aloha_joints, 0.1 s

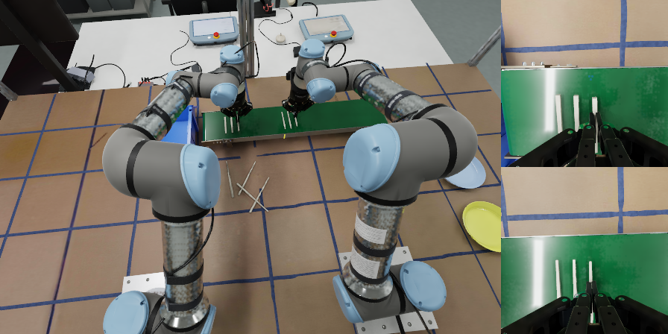R joints 94 -58 82 -116 -88 6, 681 -186 101, 1 0 -100, -1 -100 0, 4. L joints -105 -131 -69 -70 91 -15, 684 59 100, 0 1 -100, 1 -100 -1, 5. Camera 9 54 946, 46 -3 -89, -10 -100 -2
[-1.840, -2.284, -1.211, -1.228, 1.596, -0.266, 0.06, 1.642, -1.004, 1.425, -2.019, -1.538, 0.099, 0.04]

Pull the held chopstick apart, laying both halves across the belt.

[-1.839, -2.291, -1.217, -1.215, 1.596, -0.256, 0.00, 1.643, -0.995, 1.427, -2.025, -1.541, 0.096, 0.00]
